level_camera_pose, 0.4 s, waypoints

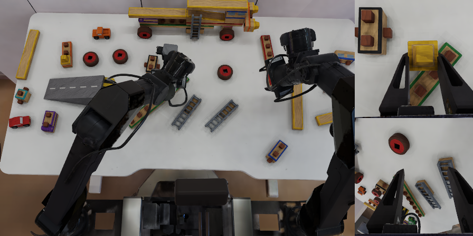R 260 813 394, -24 91 33, 33 39 -86, 52. L -18 891 452, 6 77 63, 99 1 -10, 31. Camera 954, 0 95 32, 100 0 0
R565703349476591533533539414052 L495723363506577563599501490031

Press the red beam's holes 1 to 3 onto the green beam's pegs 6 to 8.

R571708357484594530573532439052 L460718375500577563600500500000
